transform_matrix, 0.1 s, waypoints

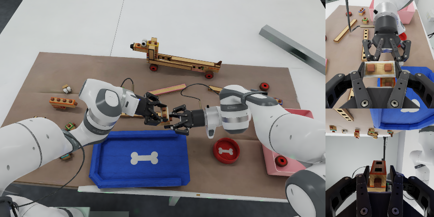R 410 -7 175, -11 98 -16, -99 -11 -1, 47. L 428 1 215, 10 -82 -57, -99 -12 0, 63. Camera 0 -1 975, 51 1 -86, 6 -100 2
right matrix: 0.031 -0.994 -0.105 0.410 -0.160 -0.109 0.981 -0.007 -0.987 -0.014 -0.162 0.175; gripper: 0.047
left matrix: 0.065 -0.993 0.096 0.428 -0.565 -0.116 -0.817 0.001 0.823 -0.001 -0.568 0.215; gripper: 0.063

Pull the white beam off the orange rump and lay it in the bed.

right matrix: 0.033 -0.993 -0.109 0.412 -0.158 -0.113 0.981 -0.003 -0.987 -0.015 -0.160 0.174; gripper: 0.048
left matrix: 0.061 -0.994 0.092 0.429 -0.570 -0.111 -0.814 0.001 0.819 -0.003 -0.574 0.215; gripper: 0.024
